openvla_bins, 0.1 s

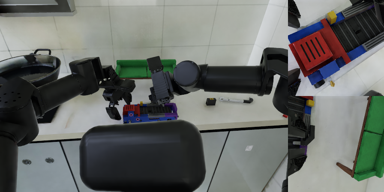R 82 15 812, 11 18 98, 97 -23 -6, 23. L -89 82 863, 32 72 62, -42 69 -59, 79. Camera 562, 0 -83 -55

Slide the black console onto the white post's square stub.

129 126 124 128 125 118 74 128 128 128 128 128 128 248
